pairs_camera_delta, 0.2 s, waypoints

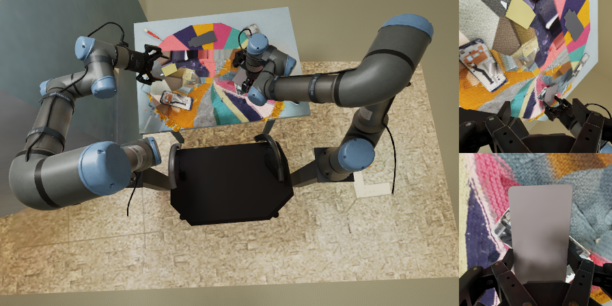R 108 -329 1191, 1 22 98, 61 -78 17, 79. L -269 -348 1018, 63 -5 77, 39 -84 -38, 87. Camera 1118, -1 -22 -98

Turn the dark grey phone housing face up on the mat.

R: position x=-11 y=-2 z=-10 rotation rx=+0.4 ry=-0.4 rz=+0.0 grip=-8 | L: position x=+11 y=+2 z=+8 rotation rx=-0.4 ry=+0.7 rz=-0.6
